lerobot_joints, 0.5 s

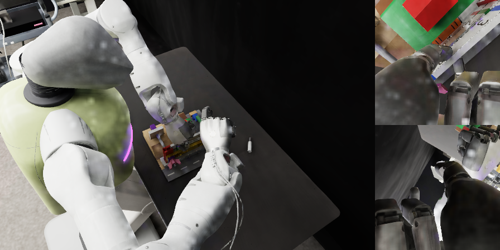R joints 128 -85 -48 116 -116 -42 21, 402 -176 338, 54 63 -56, -30 -48 -82, 41, tips -45 -67 202, -41 -116 200, -20 -74 103, 1 -77 96, 20 -84 87. L joints 112 -9 -40 103 -128 15 2, 368 -65 114, 50 16 -85, 5 -99 -15, 8, tips -40 84 194, -39 100 194, -20 74 102, 0 76 96, 18 82 86. Camera 68 -598 1023, 30 52 -80, 86 -50 0
{"right_j1.pos": 128.1, "right_j2.pos": -84.8, "right_j3.pos": -47.9, "right_j4.pos": 116.2, "right_j5.pos": -116.4, "right_j6.pos": -41.9, "right_j7.pos": 21.2, "right_grip.pos": 43, "right_thumb_x.pos": -44.8, "right_thumb_y.pos": -67.2, "right_thumb_z.pos": 201.9, "right_index_x.pos": -40.8, "right_index_y.pos": -116.2, "right_index_z.pos": 200.3, "right_middle_x.pos": -19.7, "right_middle_y.pos": -74.3, "right_middle_z.pos": 102.9, "right_ring_x.pos": 0.9, "right_ring_y.pos": -77.1, "right_ring_z.pos": 96.3, "right_little_x.pos": 20.2, "right_little_y.pos": -84.0, "right_little_z.pos": 86.6, "left_j1.pos": 112.0, "left_j2.pos": -8.8, "left_j3.pos": -40.1, "left_j4.pos": 103.2, "left_j5.pos": -128.3, "left_j6.pos": 14.6, "left_j7.pos": 1.8, "left_grip.pos": 9, "left_thumb_x.pos": -40.3, "left_thumb_y.pos": 84.3, "left_thumb_z.pos": 193.9, "left_index_x.pos": -39.1, "left_index_y.pos": 100.3, "left_index_z.pos": 194.0, "left_middle_x.pos": -19.6, "left_middle_y.pos": 73.8, "left_middle_z.pos": 101.7, "left_ring_x.pos": 0.2, "left_ring_y.pos": 75.8, "left_ring_z.pos": 96.3, "left_little_x.pos": 17.6, "left_little_y.pos": 81.9, "left_little_z.pos": 86.2}

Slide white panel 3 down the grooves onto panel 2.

{"right_j1.pos": 128.1, "right_j2.pos": -84.8, "right_j3.pos": -47.9, "right_j4.pos": 116.2, "right_j5.pos": -116.4, "right_j6.pos": -41.9, "right_j7.pos": 21.2, "right_grip.pos": 47, "right_thumb_x.pos": -44.7, "right_thumb_y.pos": -67.5, "right_thumb_z.pos": 201.8, "right_index_x.pos": -40.6, "right_index_y.pos": -115.8, "right_index_z.pos": 200.2, "right_middle_x.pos": -19.7, "right_middle_y.pos": -74.3, "right_middle_z.pos": 102.9, "right_ring_x.pos": 0.9, "right_ring_y.pos": -77.1, "right_ring_z.pos": 96.3, "right_little_x.pos": 20.2, "right_little_y.pos": -84.0, "right_little_z.pos": 86.6, "left_j1.pos": 111.6, "left_j2.pos": -8.5, "left_j3.pos": -40.4, "left_j4.pos": 102.6, "left_j5.pos": -128.6, "left_j6.pos": 13.9, "left_j7.pos": 2.4, "left_grip.pos": 20, "left_thumb_x.pos": -40.4, "left_thumb_y.pos": 84.2, "left_thumb_z.pos": 193.9, "left_index_x.pos": -39.1, "left_index_y.pos": 100.3, "left_index_z.pos": 194.0, "left_middle_x.pos": -19.6, "left_middle_y.pos": 73.8, "left_middle_z.pos": 101.7, "left_ring_x.pos": 0.2, "left_ring_y.pos": 75.8, "left_ring_z.pos": 96.3, "left_little_x.pos": 17.6, "left_little_y.pos": 81.9, "left_little_z.pos": 86.2}
